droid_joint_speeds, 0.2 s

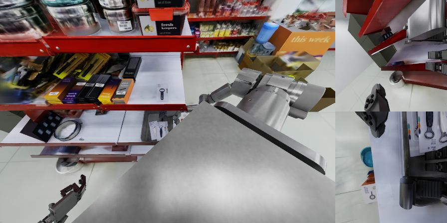R joints -99 38 -144 82 -141 -32 -12, 356 -382 42, -16 -2 -99, -98 -10 16, 121, tips -60 -29 152, -100 -165 147, -77 -187 143, -6 -90 64. L joints -110 -70 -152 2 -33 -69 60, 494 432 -28, 85 45 -28, 41 -89 -22, 129, tips -62 47 147, -94 191 126, -74 219 119, -11 105 32. Torso joints 21. Base. Head -45 55. Camera 43 -43 802, 42 -40 -81, -70 -71 -2

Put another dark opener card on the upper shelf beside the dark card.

[-0.11, 0.02, 0.05, 0.11, 0.08, 0.04, -0.17, 0.00, 0.000, 0.000, 0.000, 0.000, 0.000, 0.000, 0.000, 0.000, 0.000, 0.000, 0.000, 0.000, 0.00, 0.00, 0.00, 0.00, 0.00, 0.00, 0.00, 0.00, 0.000, 0.000, 0.000, 0.000, 0.000, 0.000, 0.000, 0.000, 0.000, 0.000, 0.000, 0.000, 0.000, 0.000, 0.000, 0.00, 0.00, 0.00]
